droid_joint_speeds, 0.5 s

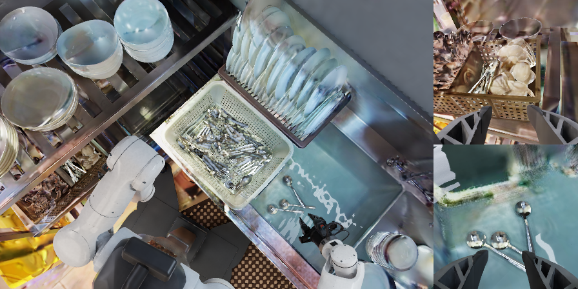R joints 23 9 -45 -90 43 10 51, 353 -427 181, 38 45 -81, 77 -64 0, 37. L joints -33 -103 90 -138 78 -45 -9, 170 381 210, -1 80 -60, 98 -10 -15, 36. Camera 233 -88 1367, 19 9 -98, 45 -89 0

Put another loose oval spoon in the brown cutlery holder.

[0.00, 0.00, 0.00, 0.00, 0.00, 0.00, 0.00, 0.55, -0.82, 0.00, -0.44, 0.31, 0.79, 0.34, 1.52, 0.52]
